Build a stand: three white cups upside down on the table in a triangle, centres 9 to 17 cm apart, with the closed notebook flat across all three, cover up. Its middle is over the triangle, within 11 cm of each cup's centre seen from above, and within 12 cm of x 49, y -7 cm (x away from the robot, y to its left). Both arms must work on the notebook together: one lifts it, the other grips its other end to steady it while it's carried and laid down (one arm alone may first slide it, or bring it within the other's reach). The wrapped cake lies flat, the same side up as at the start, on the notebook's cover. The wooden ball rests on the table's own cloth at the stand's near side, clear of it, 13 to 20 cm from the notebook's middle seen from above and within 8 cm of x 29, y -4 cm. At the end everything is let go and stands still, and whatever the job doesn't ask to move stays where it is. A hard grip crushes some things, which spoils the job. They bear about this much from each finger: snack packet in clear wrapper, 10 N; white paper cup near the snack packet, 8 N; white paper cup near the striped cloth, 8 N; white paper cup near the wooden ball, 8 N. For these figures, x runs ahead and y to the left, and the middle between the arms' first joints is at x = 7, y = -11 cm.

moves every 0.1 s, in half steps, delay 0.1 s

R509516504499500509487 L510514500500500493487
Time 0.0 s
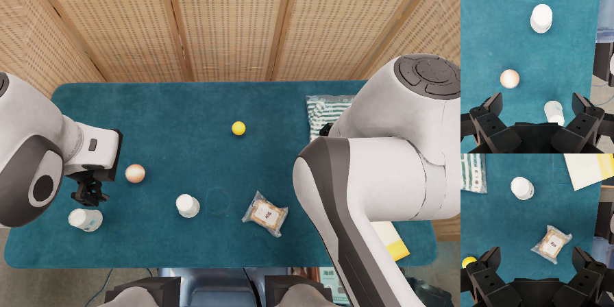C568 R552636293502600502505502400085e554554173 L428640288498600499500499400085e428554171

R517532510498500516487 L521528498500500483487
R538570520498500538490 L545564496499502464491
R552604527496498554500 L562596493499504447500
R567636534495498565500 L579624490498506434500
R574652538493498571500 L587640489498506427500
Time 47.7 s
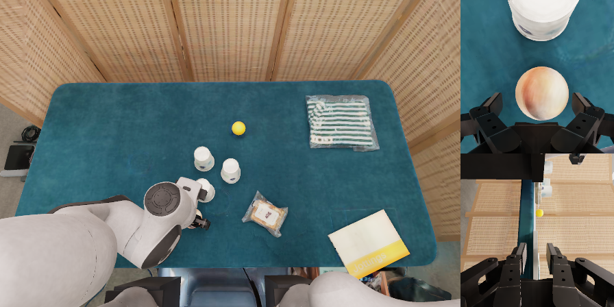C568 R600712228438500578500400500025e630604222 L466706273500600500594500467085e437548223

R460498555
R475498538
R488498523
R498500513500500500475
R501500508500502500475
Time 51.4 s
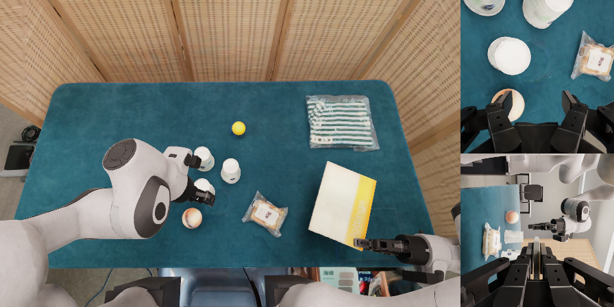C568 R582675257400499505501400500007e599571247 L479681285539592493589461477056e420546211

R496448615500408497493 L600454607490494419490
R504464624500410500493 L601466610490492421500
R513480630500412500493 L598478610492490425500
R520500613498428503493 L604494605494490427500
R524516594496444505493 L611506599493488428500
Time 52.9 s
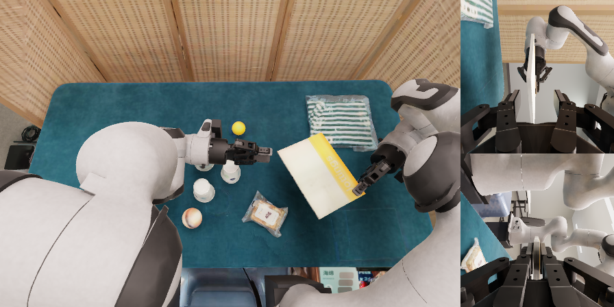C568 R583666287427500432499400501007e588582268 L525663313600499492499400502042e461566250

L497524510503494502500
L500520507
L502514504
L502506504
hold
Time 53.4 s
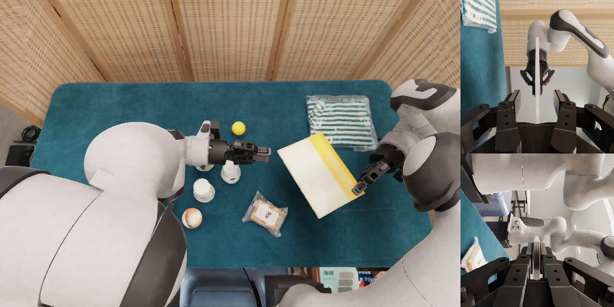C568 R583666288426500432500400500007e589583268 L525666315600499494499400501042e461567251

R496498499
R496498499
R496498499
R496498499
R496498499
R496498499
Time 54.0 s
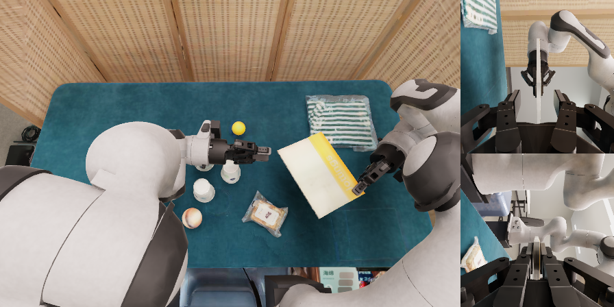C568 R583666288426500432500400500007e589583268 L525666315600500494500400500042e462567251

R497498498
hold
L500496497
L500496497
L500496497
L500496497
L500498497
hold
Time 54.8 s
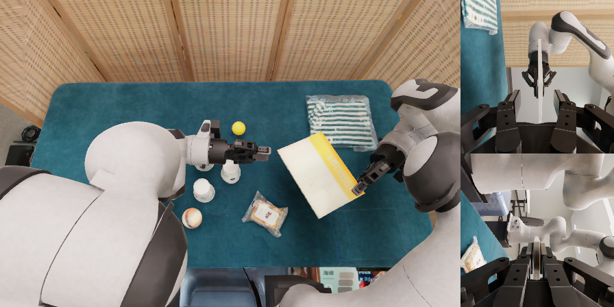C568 R583665287426499432500400500007e588583268 L525666315600500495500400500042e461567251

L500500497
L501500496
L501500496
L517500497
L533500499
L557500499
L576498503
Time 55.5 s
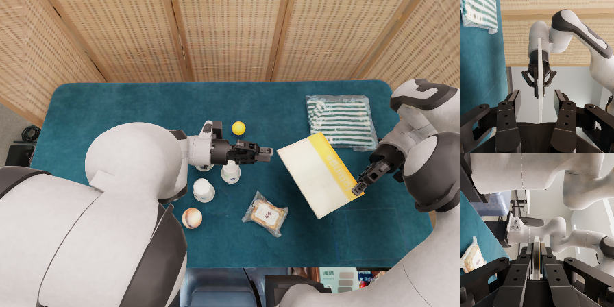C568 R582665287426500432500400500007e588583268 L528666314600500494500400500042e462567250

L581498504
L577500506
L551502507
L527504510
L511506513
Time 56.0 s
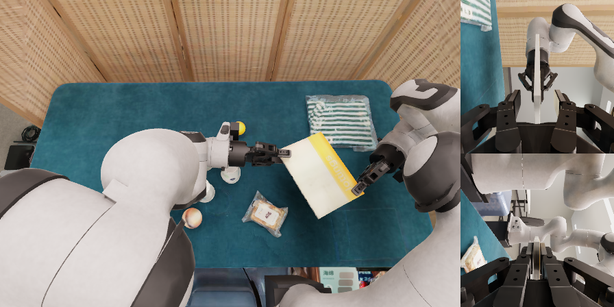C568 R582666287426500432500400500007e588583268 L539665313600500494500400500042e464567249

L505506514
L505506514500500500460
L505506511500500500460
L504506508500500500463
L503508507500500500472
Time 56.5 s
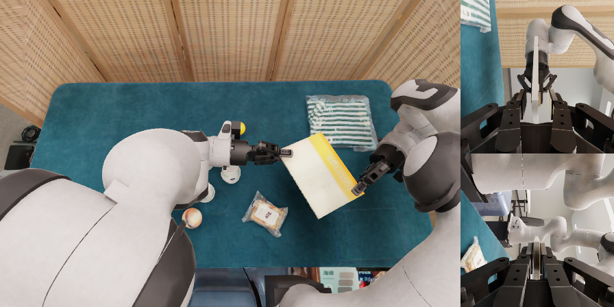C568 R583666287426500432500400500007e588583268 L540665314600500495500400500018e464567249

L502508504500500500482
L502504501500502500492
L500502500500502500493
L500500500500502500493
L498500499500500500493
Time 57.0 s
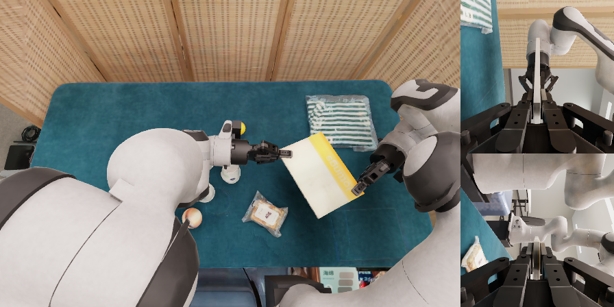C568 R583666288426500433500400500007e588583268 L540666315600500495500400500007e465568249

hold
hold
R478498504 L477502501
R457500506 L456504503
R415502512499498502493 L411506507
R378504516499496502493 L374508508500498500493
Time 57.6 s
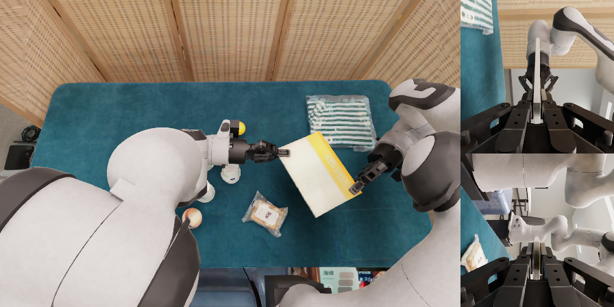C568 R579666289426500433500400500007e586582269 L537666316600501495501400500007e464568250

R351504518 L347508508501496498493
R340504518500494500493 L335508507
R341502516501494498493 L334506504502494497493
R345502514501494498493 L340504503
R349502512 L343504503
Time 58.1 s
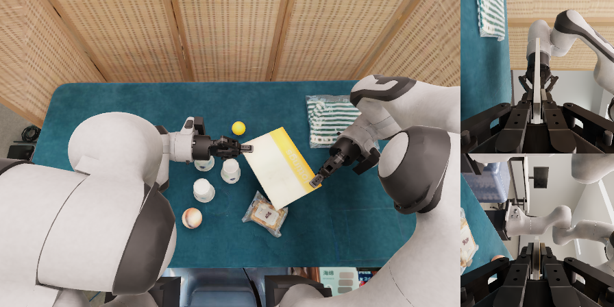C568 R550669294428499430501400501007e576579271 L507668320600501498501400501007e455569256

R350502513501496498493 L347506503502496497493
R352504514 L347506503
R352506517501496498493 L349508507502496497493
R357514520 L353514510
R362522521503496500493 L359522512504498498493
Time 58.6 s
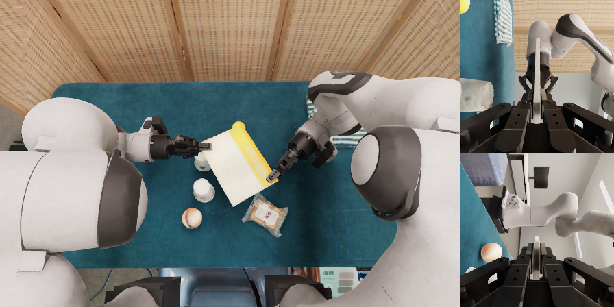C568 R523670297430499428500400501007e567578273 L480670322600501501501400502007e446571263

R396544518 L393542509
R425564515 L424564507
R465584511 L462582505
R487596511 L486594505
R501594513 L498592506
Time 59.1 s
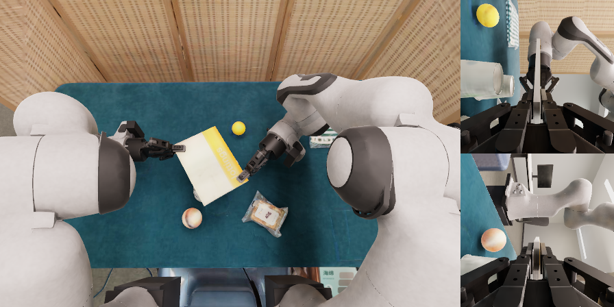C568 R505679298431501428498400500007e561582277 L462679323600501502501400502007e439580272

R504588515 L500584507
R504570518 L500564507
R506554519503496502493 L501546506507500497493
R507534517505496504523 L501526506507498497523
R506520516505496504523 L500512503507498497523
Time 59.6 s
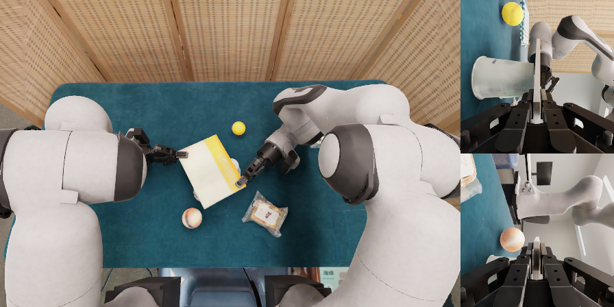C568 R505690298430499429499400502008e561590282 L462690323600501501501400504008e438589278

R507512515505494504521 L500504503507498497521
R505512514505494504513 L500498503508498496511
R506512512503494502505 L500494503508498496500
R507512510503496502500 L500494503508498496500
R507512507 L500494503507498497500
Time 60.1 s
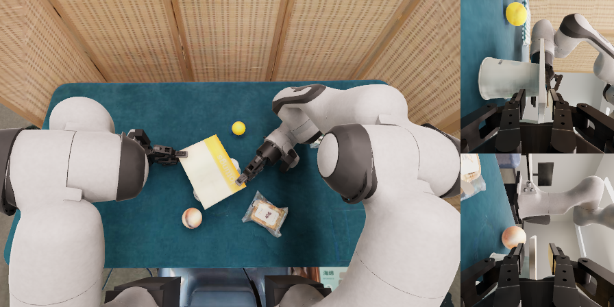C568 R505690299430500428499400501030e561591282 L461692323600501501501400503030e438591279

R506512505 L500494500
R503508502 L500494500
R503504502 L503494500
L503494500
R502496501 L503494500
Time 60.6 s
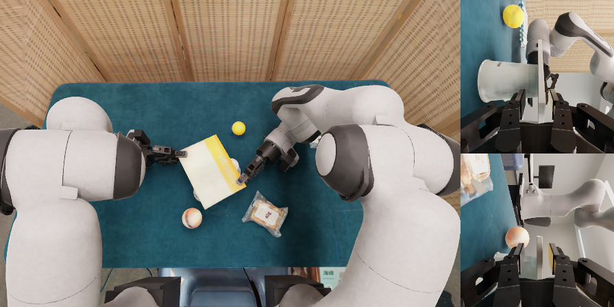C568 R505692300431500427500400500030e561594283 L461692324600500501500400500030e437591279

R502496501 L501496498
R501496498
hold
L501500496
R500498497 L500500493
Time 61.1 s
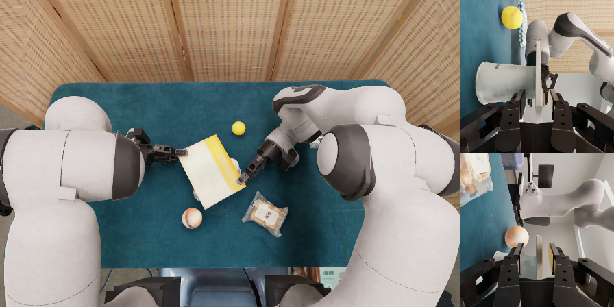C568 R506692300431499428501400500030e562594283 L462692324600500502500400499030e437590279

L499500494
L501500496
hold
hold
hold
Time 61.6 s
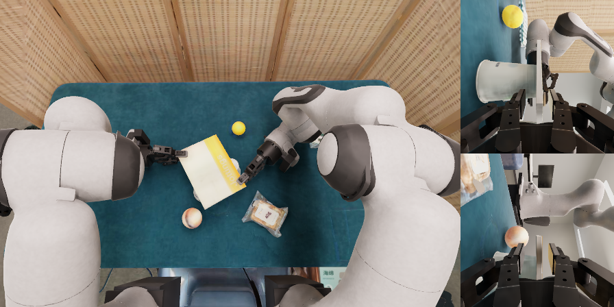C568 R506692300431499427501400500030e562594283 L462692323600500502500400500030e436590279

hold
R512498511 L480500500
R524498525 L460500501
R548496549 L424500499
R569494575 L394498503
R581478593 L399466504510510503500
R587466602 L414438502520520507500
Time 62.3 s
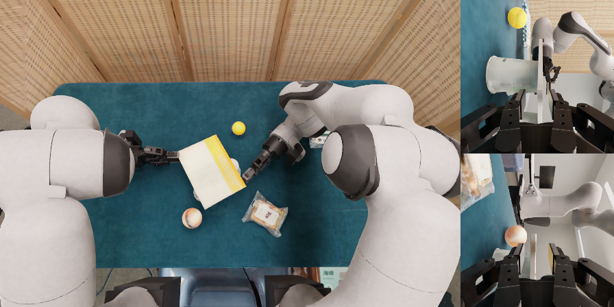C568 R512689305431501427501400498030e565594283 L452692322600503502503400501030e432589278

R587442605 L446400500534536515500
R586426604 L471372499544546522500
R581418600 L520378480547550524500
R577418595 L559400459549550528500
R560440580 L603432432552552530540
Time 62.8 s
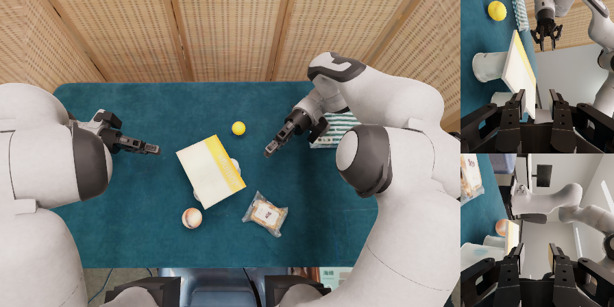C568 R528674322430500428501400498030e571597283 L443674321597516482512403479030e430578271

R545460564 L631452410554554531540
R522486545 L646464393554554531540
R506504529494498501500 L649464388553552529540
R496512519493500503500 L645466388556552528533
R493514517493500503500 L642468388557552526524
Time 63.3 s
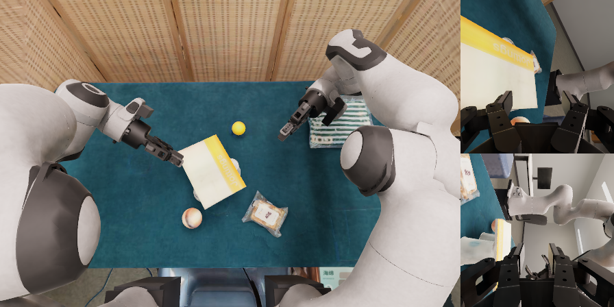C568 R537665330431502427499400498030e574601284 L469666306576550459519422440070e438557245

R492510514 L643476391557552526515
R491508516 L646482393555552527505
R492506514 L644500399553552529500
R495504511 L642518405554554531500
R496502505 L632548420553554533500
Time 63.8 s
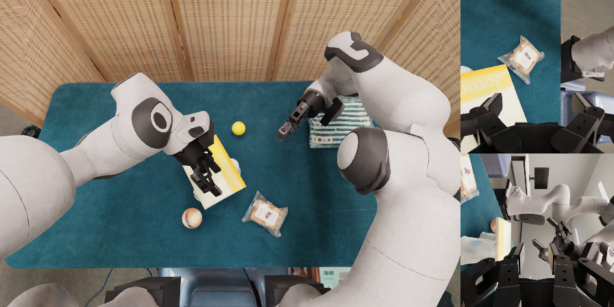C568 R536667331431500427500400500030e574604285 L495664291550577460506451413085e432548224

R499498502 L622572433550554536500
L609604451551554539500
L602628465551554539500
L591646479548550539500
L581658490544548539500
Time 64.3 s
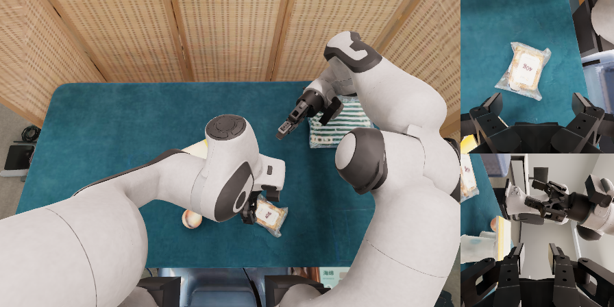C568 R536667332431499427501400501030e574605285 L520677279517597485475489404085e442548220

L564640500533538533500
L551618507525528528500
L531582515513514519500
L513552517505504514500
L503534517501500508500
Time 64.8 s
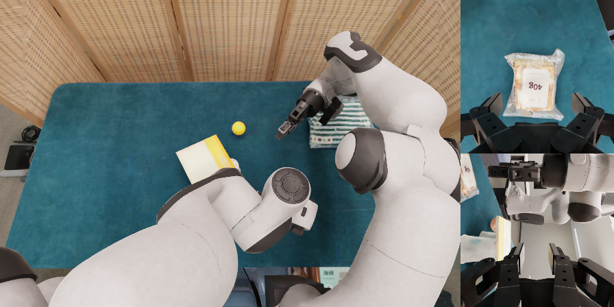C568 R536667332431499427501400501030e574605285 L530694277503600500457501410085e458554224

L495524514500498507500
L493522510500496507500
L491524509499496509500
L493522507497498508500
L498518503498498506500
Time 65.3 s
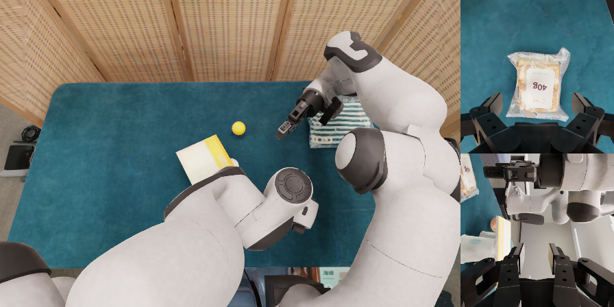C568 R536667332431499427501400501030e574605285 L530695279502600501458502409085e460555225

L501512498
L501504496
L499498494
L498494496
R500504503 L497494498
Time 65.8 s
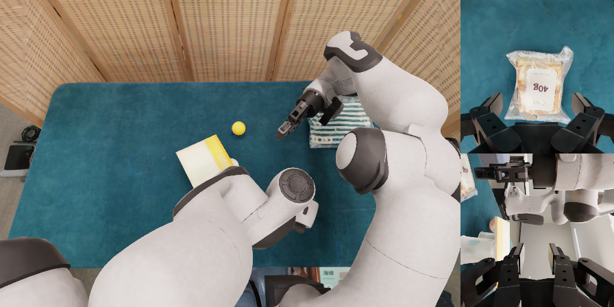C568 R535666331432499427501400501030e574605285 L530698279500600500458500409085e463556226

R500504503 L497494498
R500504503 L497494498
R500504503 L498494496
R500504503 L498494496
L498494496
L498496496
L497498498
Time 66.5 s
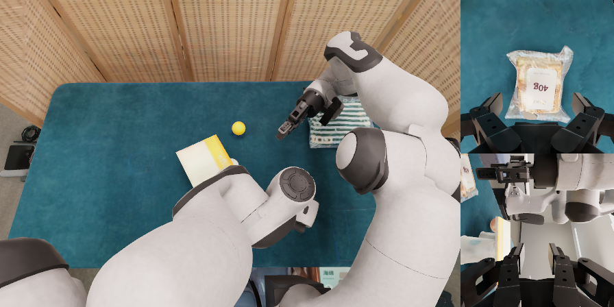C568 R536667331431499427500400501030e574605285 L530697279500600500459500409085e463556226

L497500498
L497500498
L497502498
L497502498
hold
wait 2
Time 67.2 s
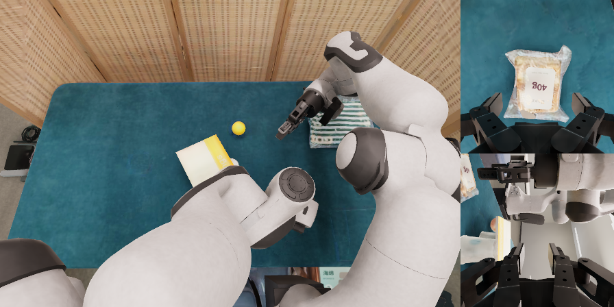C568 R536667331431499427500400501030e574605285 L529697279499600500459500409085e463556225

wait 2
L502514501
L500530503
L500558503500498500500
L504584505
L507590507
L510586510
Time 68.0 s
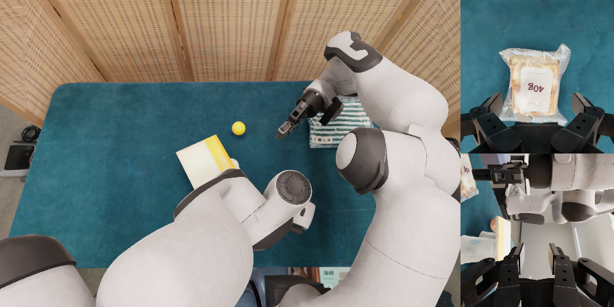C568 R536667331431499427500400501030e574605285 L528703278499600499460499408085e465558227

L511568513
L514554515
L517536517
L517526517
L518522516
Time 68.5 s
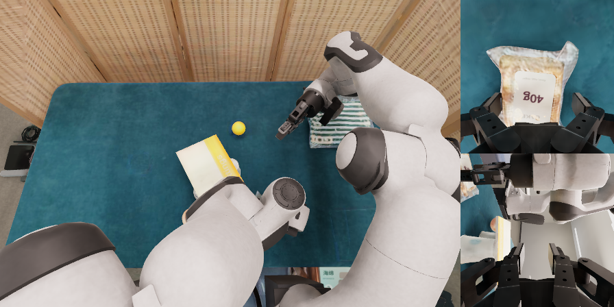C568 R536667331431499427500400501030e574605285 L527710277498600499461499408085e471561229

L517518514
L513516512501502496484
L509512509501502498484
L504508505500500500488
hold
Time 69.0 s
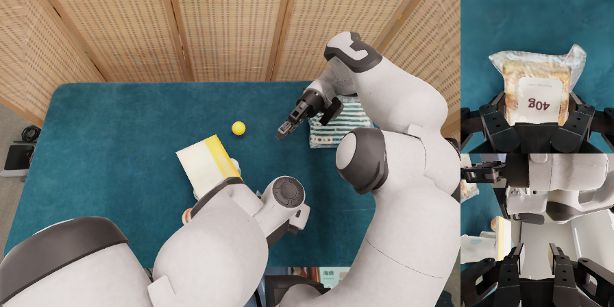C568 R536667332431499427500400500030e574605285 L529713279500600500460500409069e473563231

hold
hold
L498482499
L498468499
L498452499
L495440496
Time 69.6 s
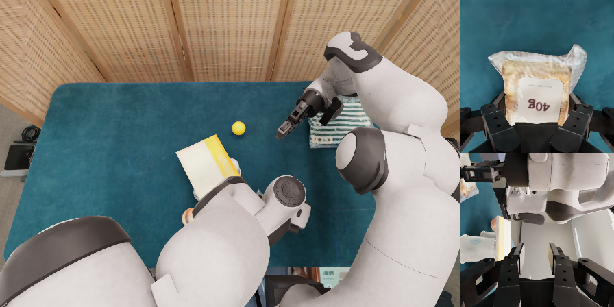C568 R536667332431500427500400500030e574605285 L530713280500600500460500409069e473563231

L490446493
L487456491
L483468490
L481478489
L481482489
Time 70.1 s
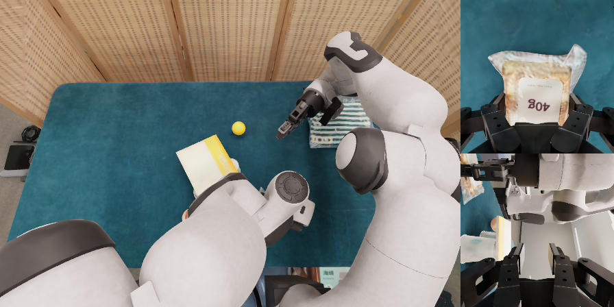C568 R536667332431500427500400500030e574605285 L531708280501600500460500408069e470561230

L484484488
L488486489
L493490493
L496496495
hold
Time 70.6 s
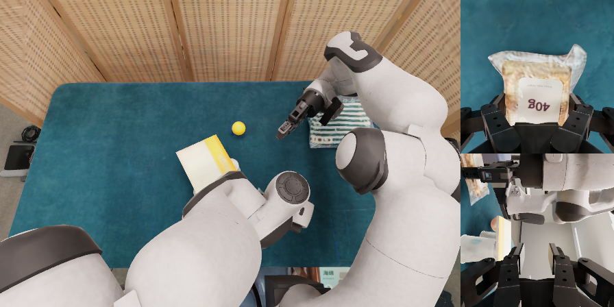C568 R536667332431500427500400500030e574605285 L529705279499600500460499408069e468559228

hold
L502504504
L502502504
L503502502
L503502502
L503502502
L503502502
L503502502
L503482502501506498500
L503462502501510498500
L503416502501518498500
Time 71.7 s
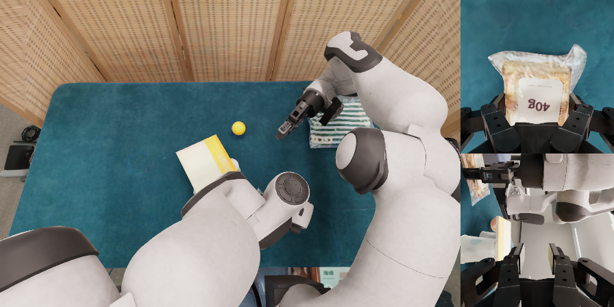C568 R536667332431499427500400500030e574605285 L529704279499600500459500409069e465558227

L502374501498526499500
L486364509498530499500
L469370519498532499500
L426414545498534499500
L390454567498536499500
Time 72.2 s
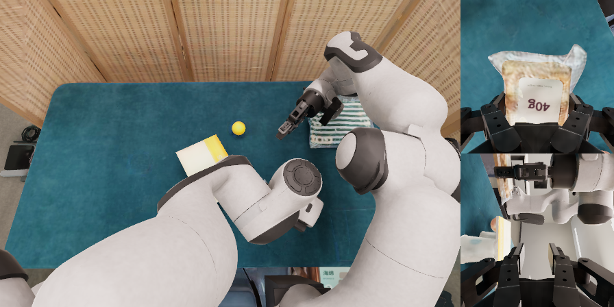C568 R536667332431499427500400500030e574605285 L529686281499600501447501415069e456553224

L360486584497538500500
L345500593496540499500
L345500593496542499500
L350498592497542498500
L365498585500542497500
